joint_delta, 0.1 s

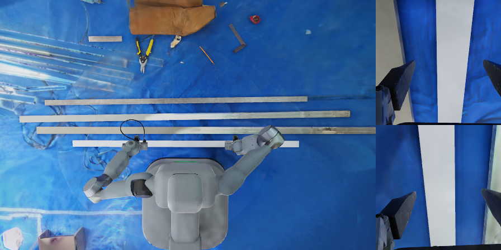R joints 17 44 -140 105 45 -18 14, 148 -346 58, 0 1 -100, 100 0 0, 77. L joints 89 -31 -1 -106 32 29 47, 149 335 56, 0 1 -100, -100 1 0, 77. Camera 387 -6 2408, -5 -1 -100, -1 -100 1

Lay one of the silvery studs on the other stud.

R531466480471461529455501 L462460514490544521550501
